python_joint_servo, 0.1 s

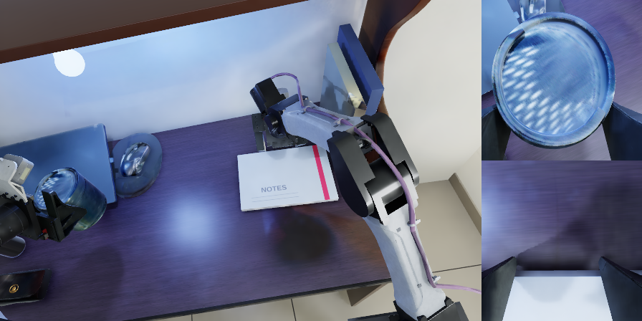R joints 21 134 105 -33 12 21, 503 -83 18, 50 -4 -87, -6 -100 1, 87. L joints 46 85 76 -55 53 57, 305 397 228, 76 -36 -54, -42 -91 1, 84. Camera 2 -3 738, 55 5 -84, -13 -98 -14
right.servo_j([0.364, 2.345, 1.824, -0.570, 0.216, 0.367])
right.gripper.move(0.087)
left.servo_j([0.811, 1.475, 1.324, -0.960, 0.923, 0.998])
left.gripper.move(0.084)

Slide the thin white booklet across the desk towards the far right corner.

right.servo_j([0.404, 2.327, 1.812, -0.796, 0.117, 0.399])
left.gripper.move(0.068)
